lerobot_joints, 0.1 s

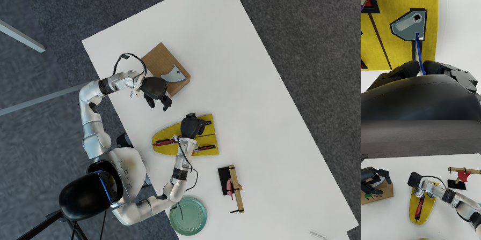R joints -53 -15 61 25 -74 -3 2, 385 57 67, 48 -5 -88, 21 98 6, 3, tips -20 76 119, -20 95 119, -53 48 55. L joints -10 75 -4 -2 -27 -22 -36, 256 180 201, -27 -68 -68, 71 -62 34, 40, tips 27 56 122, 30 113 119, 58 47 55. Camera 298 64 1049, 2 4 -100, 92 -40 0
{"right_j1.pos": -53.0, "right_j2.pos": -15.1, "right_j3.pos": 61.3, "right_j4.pos": 25.4, "right_j5.pos": -74.0, "right_j6.pos": -3.2, "right_j7.pos": 2.0, "right_grip.pos": 3, "right_thumb_x.pos": -20.2, "right_thumb_y.pos": 76.5, "right_thumb_z.pos": 118.5, "right_index_x.pos": -20.1, "right_index_y.pos": 94.5, "right_index_z.pos": 119.1, "right_middle_x.pos": -53.4, "right_middle_y.pos": 47.6, "right_middle_z.pos": 54.9, "left_j1.pos": -9.8, "left_j2.pos": 75.0, "left_j3.pos": -3.9, "left_j4.pos": -1.9, "left_j5.pos": -27.5, "left_j6.pos": -21.5, "left_j7.pos": -35.8, "left_grip.pos": 42, "left_thumb_x.pos": 26.6, "left_thumb_y.pos": 56.3, "left_thumb_z.pos": 121.9, "left_index_x.pos": 30.1, "left_index_y.pos": 112.6, "left_index_z.pos": 119.0, "left_middle_x.pos": 58.0, "left_middle_y.pos": 47.0, "left_middle_z.pos": 55.3}

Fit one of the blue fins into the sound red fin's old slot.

{"right_j1.pos": -51.0, "right_j2.pos": -15.5, "right_j3.pos": 63.6, "right_j4.pos": 22.5, "right_j5.pos": -78.4, "right_j6.pos": 0.6, "right_j7.pos": 2.3, "right_grip.pos": 0, "right_thumb_x.pos": -20.2, "right_thumb_y.pos": 76.4, "right_thumb_z.pos": 118.5, "right_index_x.pos": -20.2, "right_index_y.pos": 95.1, "right_index_z.pos": 119.3, "right_middle_x.pos": -53.4, "right_middle_y.pos": 47.6, "right_middle_z.pos": 54.8, "left_j1.pos": -9.8, "left_j2.pos": 75.0, "left_j3.pos": -3.9, "left_j4.pos": -1.9, "left_j5.pos": -27.5, "left_j6.pos": -21.5, "left_j7.pos": -35.8, "left_grip.pos": 48, "left_thumb_x.pos": 26.4, "left_thumb_y.pos": 57.1, "left_thumb_z.pos": 121.8, "left_index_x.pos": 29.9, "left_index_y.pos": 112.0, "left_index_z.pos": 118.9, "left_middle_x.pos": 58.0, "left_middle_y.pos": 47.0, "left_middle_z.pos": 55.3}
